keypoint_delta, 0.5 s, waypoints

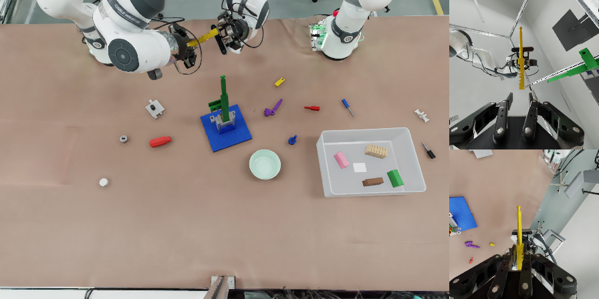R -129 688 624, 30 67 68, -39 -57 73, 18. L -28 700 683, -30 -67 -67, 38 57 -73, 40. Camera 1022, -3 94 35, 100 4 0

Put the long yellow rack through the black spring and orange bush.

R500500500492490512506511486 L478476471502503498498498505
